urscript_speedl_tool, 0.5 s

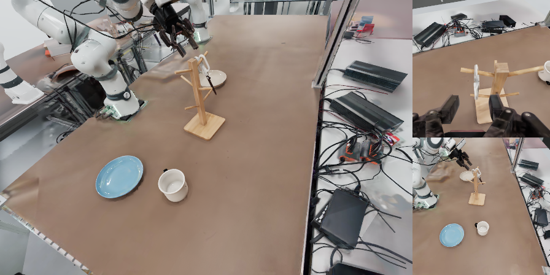R -104 303 739, 49 76 -43, -67 1 -74, 47. Camera 644, -9 75 66, 99 12 0

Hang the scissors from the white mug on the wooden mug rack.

speedl(in_tool([0.015, 0.000, -0.049, 0.00, 0.00, 0.00]), a=5)
rq_move(0)
